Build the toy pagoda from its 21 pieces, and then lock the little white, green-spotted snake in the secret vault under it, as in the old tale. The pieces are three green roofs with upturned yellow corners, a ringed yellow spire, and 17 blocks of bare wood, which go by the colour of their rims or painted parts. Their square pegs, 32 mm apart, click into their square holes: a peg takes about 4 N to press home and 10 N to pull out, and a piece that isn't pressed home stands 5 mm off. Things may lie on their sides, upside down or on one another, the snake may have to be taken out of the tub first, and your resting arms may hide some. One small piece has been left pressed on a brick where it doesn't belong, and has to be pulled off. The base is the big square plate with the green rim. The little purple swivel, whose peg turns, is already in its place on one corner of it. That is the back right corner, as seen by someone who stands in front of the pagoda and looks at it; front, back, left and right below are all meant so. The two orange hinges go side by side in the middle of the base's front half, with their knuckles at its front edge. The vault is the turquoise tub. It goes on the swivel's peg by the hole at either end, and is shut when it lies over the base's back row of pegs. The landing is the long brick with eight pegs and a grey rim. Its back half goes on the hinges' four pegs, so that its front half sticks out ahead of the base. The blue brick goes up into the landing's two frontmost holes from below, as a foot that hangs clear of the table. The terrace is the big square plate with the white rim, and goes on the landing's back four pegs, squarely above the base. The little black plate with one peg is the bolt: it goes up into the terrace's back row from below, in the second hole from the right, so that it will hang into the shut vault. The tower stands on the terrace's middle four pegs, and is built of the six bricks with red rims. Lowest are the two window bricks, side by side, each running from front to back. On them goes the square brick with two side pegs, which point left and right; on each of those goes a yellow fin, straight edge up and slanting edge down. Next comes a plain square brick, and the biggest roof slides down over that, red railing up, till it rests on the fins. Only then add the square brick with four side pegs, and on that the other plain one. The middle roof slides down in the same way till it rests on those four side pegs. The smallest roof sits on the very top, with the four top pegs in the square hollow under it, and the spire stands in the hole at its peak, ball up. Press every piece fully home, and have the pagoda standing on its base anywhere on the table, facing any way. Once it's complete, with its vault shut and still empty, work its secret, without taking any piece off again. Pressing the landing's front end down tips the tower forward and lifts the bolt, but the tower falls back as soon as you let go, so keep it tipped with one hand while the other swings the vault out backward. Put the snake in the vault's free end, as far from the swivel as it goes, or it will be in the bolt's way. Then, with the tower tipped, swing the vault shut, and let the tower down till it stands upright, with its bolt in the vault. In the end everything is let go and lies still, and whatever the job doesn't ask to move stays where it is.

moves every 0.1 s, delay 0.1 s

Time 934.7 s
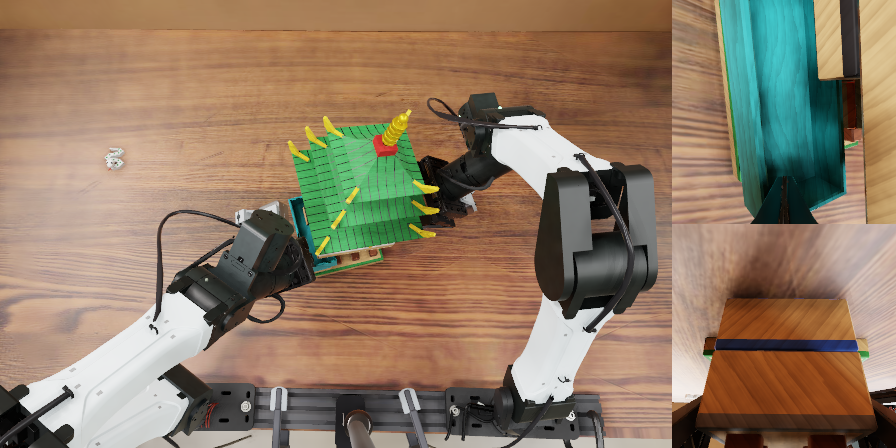C569 R524698328434574486524503403063 L490690309545579541581444518000

R504510495497500497490 L487503499500508500500
R504509495497500497490 L482502498501514500500
R503509495498500497490 L480500497501518500500
R503510496498500497490 L480499499502522500500
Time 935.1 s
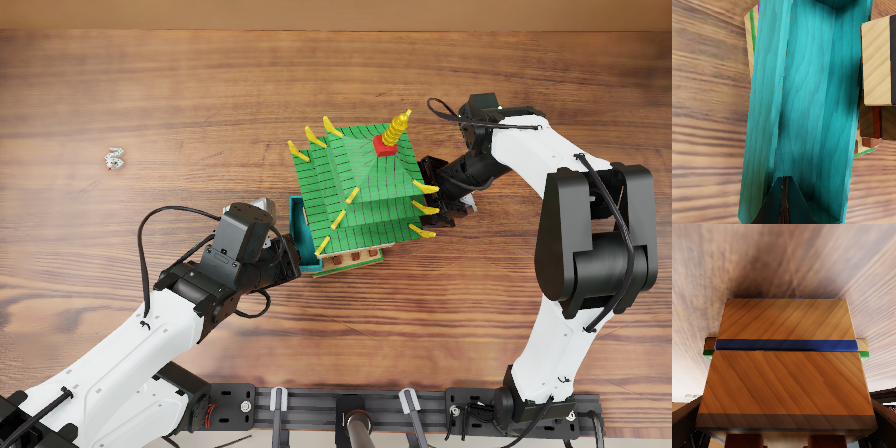C569 R524698328434574486524503403063 L483691311546580539582445516000

R504509495497500497490 L481498501503525499500
R504509495497500497490 L483496505503527499500
R503509496498500497490 L485497506503527499500
R503509496498500498490 L492497505504522499500
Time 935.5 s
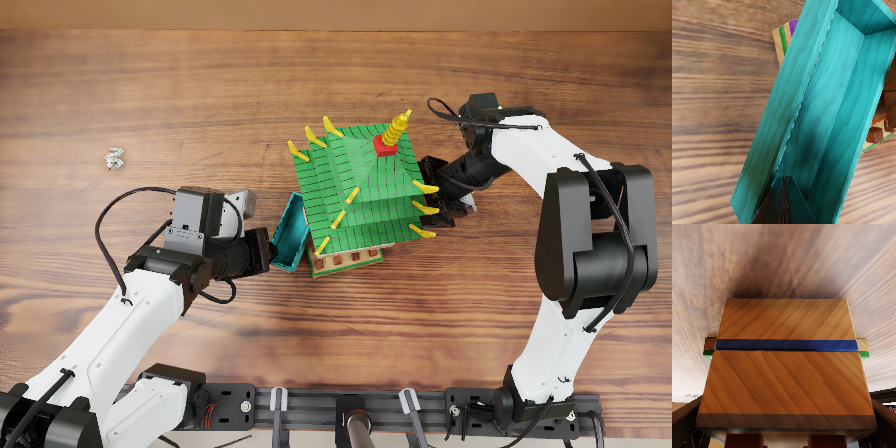C569 R524698328434574486524503403063 L475691313552580529583445503000

R503510495498500497490 L493497506505519499500
R503509495498500497490 L493497507504516500500
R504510495497500497490 L491497509504514500500
R504509495497500497490 L491498509504512501500
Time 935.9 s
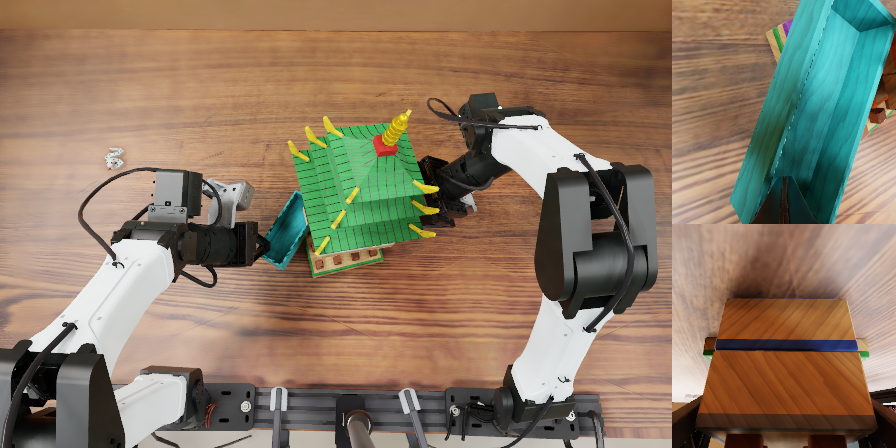C569 R524698328434574486524503403063 L472691315558579521582443489000

R504510496498500497490 L494498507504509501500
R503509496498500498490 L494498507503507501500
R503509495498500497490 L493498508502507501500
R503509495498500497490 L492498510502507501500
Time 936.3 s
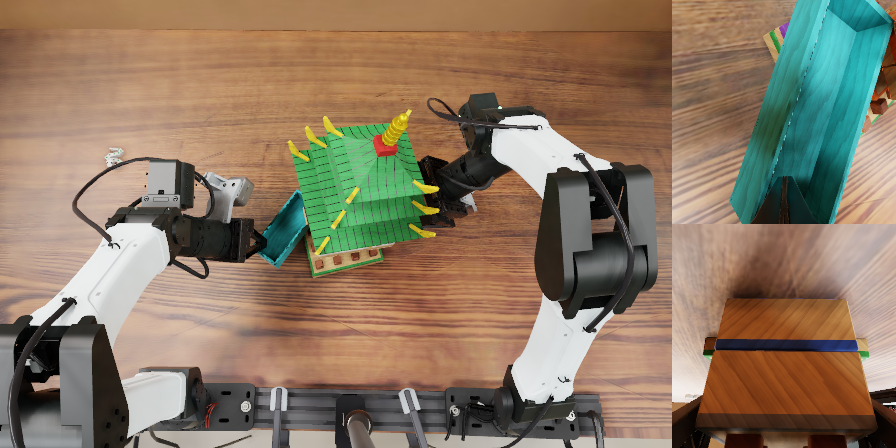C569 R524698328434574486524503403063 L471691316560578517580443481000

R504509495497500497490 L491498511503507501500
R504509495497500497490 L492498509503505501500
R504509496498500497490 L494498508503503501500
R503510496498500498490 L496498506503502501500
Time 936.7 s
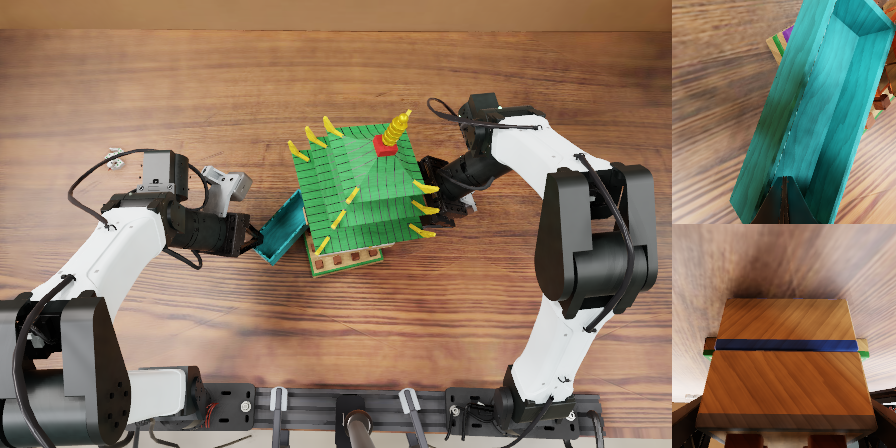C569 R524698328434574486524503403063 L469691317561578513579443477000

R503510495498500497490 L496498506
R504509495498500497490 L496498505
R504510495497500497490 L496498505
R503509495498500497490 L496498505
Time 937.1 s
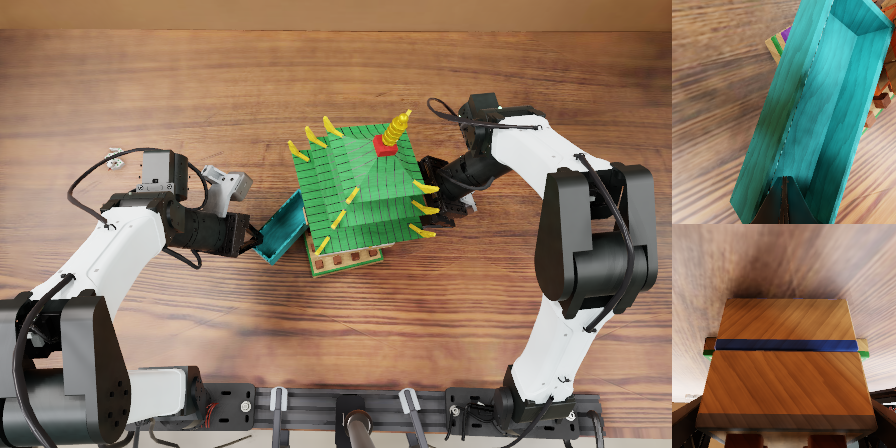C569 R524698328434574486524503403063 L469691317561578513578443475000

R503509495498500497490 L496498505
R504509495497500497490 L496498505
R504510495497500497490 L497498505
R503509496498500497490 L498499504
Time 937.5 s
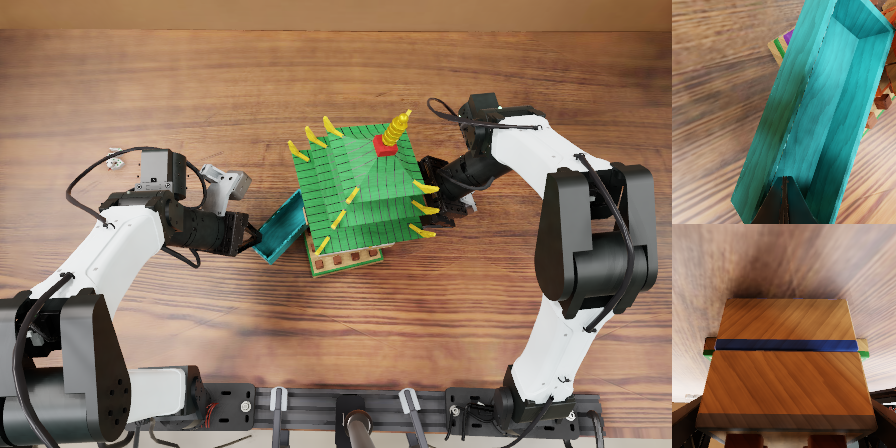C569 R524698328434574486524503403063 L468691318561578514578443475000

R503510496498500497490 L499499503
R504509495498500497490 L499499502
R504510495497500497490 L499499502
R503510495497500497490 L499499502
R503509495498500497490 L499499502
R504510495498500497490 L499499502
R504509495497500497490 L499499502
R503509495497500497490 L500499502
R503510496498500497490
R503510496498500497490
R504509495497500497490
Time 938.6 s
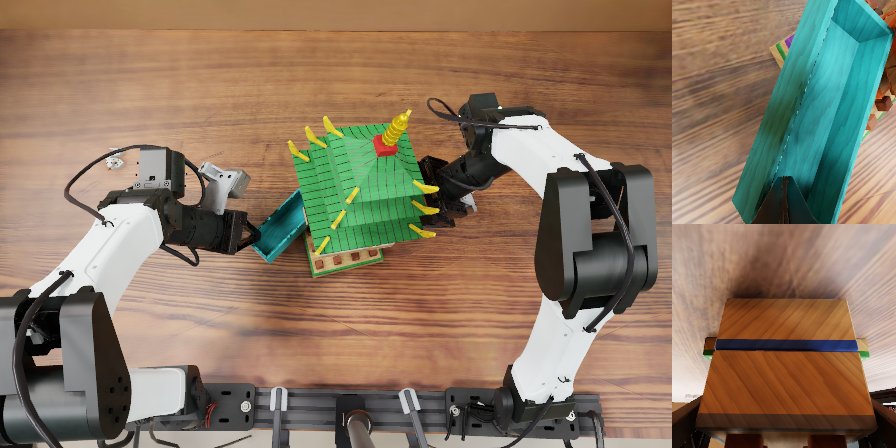C569 R524698328434574486524503403063 L468690318561578514578443475000

R504509495497500497490
R503509496498500497490 L501495499
R503510496498500498490 L502490499
R504509495498500497490 L498477499
R504509495497500497490 L495464499
R503509495497500497490 L485464512506498503500
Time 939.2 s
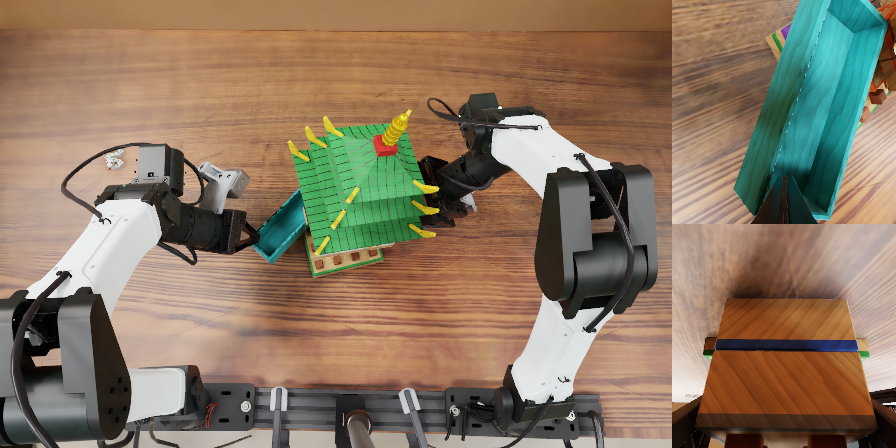C569 R524698328434574486524503403063 L468688316560579510579443478000

R503509496498500497490 L476470526510496506500
R503510496498500497490 L471478530509496508500
R504509495498500497490 L469487528506496508500
R504509495498500497490 L467495528505495509500
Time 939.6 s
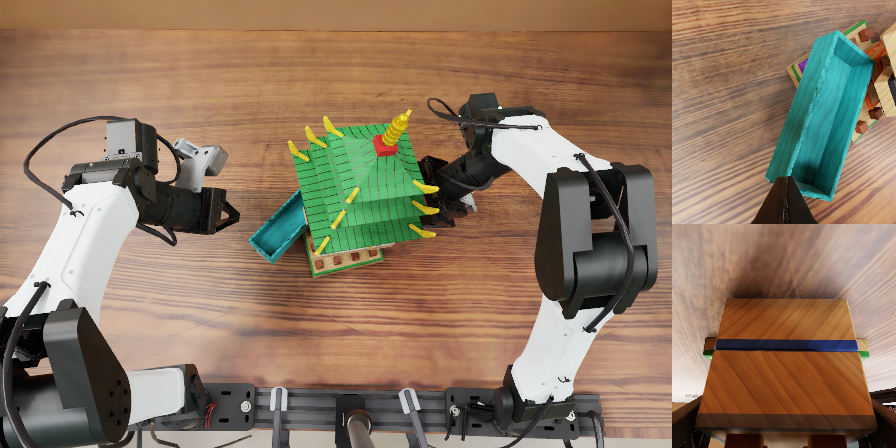C569 R524698328434574486524503403063 L460679324554582518584449479000

R504509495497500497490 L466498527505495509500
R503509495498500497490 L475497520504497507500
R504510496498500497490 L474497521504497507535
R504509495497500497490 L470496523505496508535
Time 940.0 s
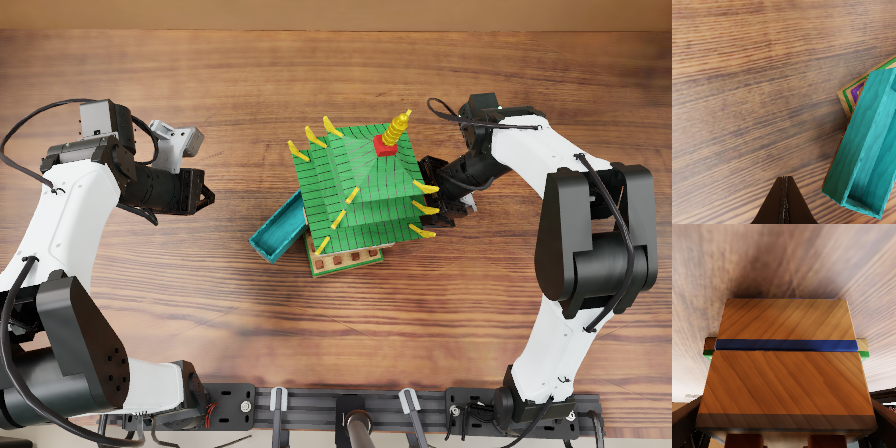C569 R524698328434574486524503403063 L450679331546586523589457483007

R503509495498500497490 L464497525505495509520
R503509496498500497490 L473497519504496507500
R504509495497500497490 L471497518504497507500
R504509495498500497490 L468497519504496508500
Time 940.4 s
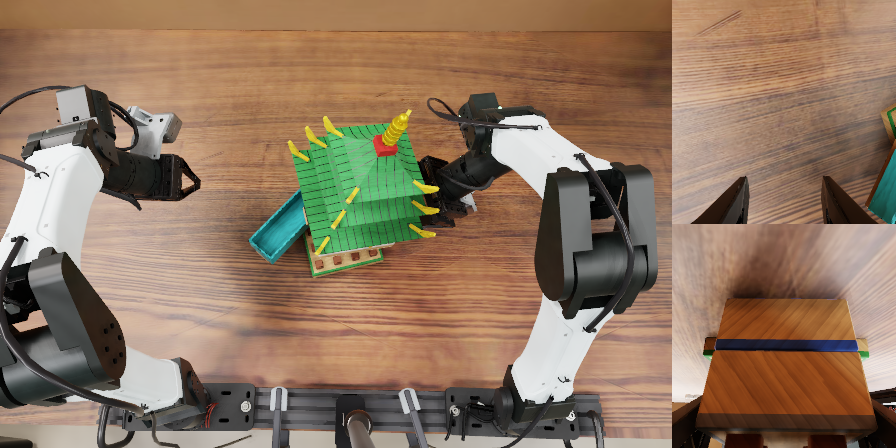C569 R524698328434574486524503403063 L440680338537589527593465488034

R503509496498500497490 L461497522504495509500
R504509495498500497490 L471497517503496507500
R504509495498500497490 L469497515503496507500
R503509495497500497490 L465497515503496508500
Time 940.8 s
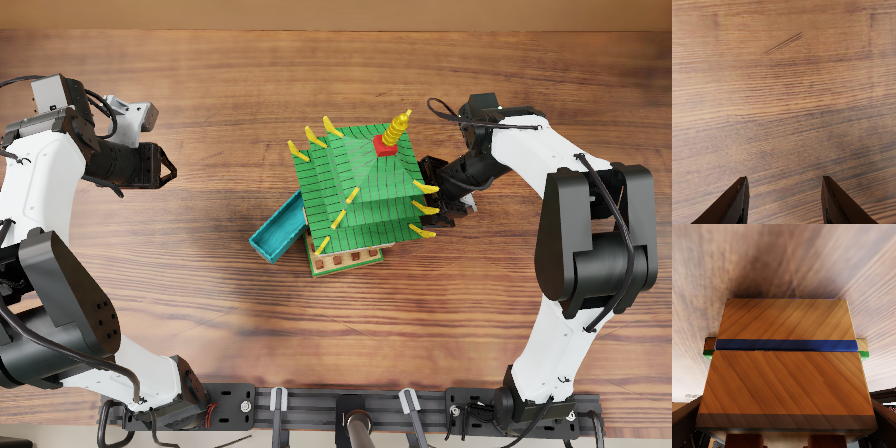C569 R524698328434574486524503403063 L430680343528591530596473493034

R503509495497500497490 L459497517503495509500
R503509495498500497490 L469498514503497507500
R503509496498500497490 L468498512502497508500
R503509495498500497490 L465498512502496508500
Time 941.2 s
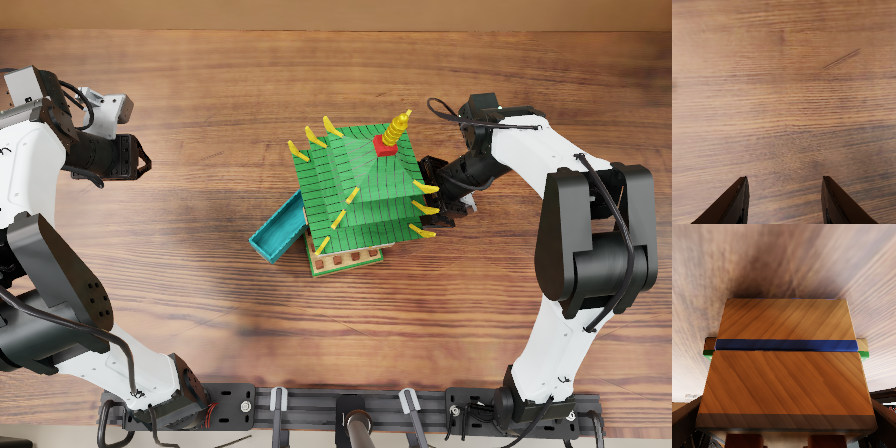C569 R524698328434574486524503403063 L418681348519593532598480498034

R504509495498500497490 L457498513502495509500
R504509495497500497490 L467498510502496507500
R504510495497500497490 L469500509502496507500
R503510496498500497490 L471502509501497507500
